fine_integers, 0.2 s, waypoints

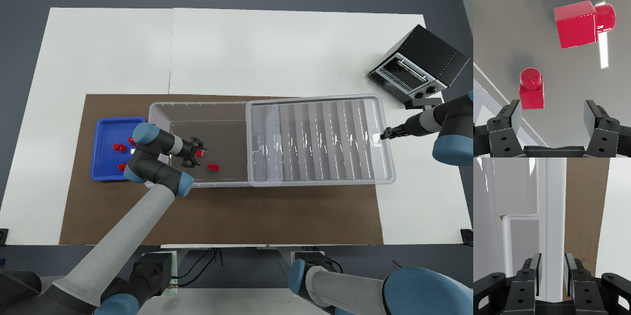R 633 -623 241, 0 -7 -100, 3 -100 7, 20. L 567 154 105, -12 -49 -87, 94 -32 6, 55. Camera 434 7 863, 17 -2 -99, 0 -100 2
63325,-62278,24108,30709,491,-38,1954,56698,15408,10524,22415,15770,-5512,5509

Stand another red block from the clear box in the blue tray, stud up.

63319,-62253,24096,30710,499,-40,32,52961,11500,6612,22575,16111,-6038,5521
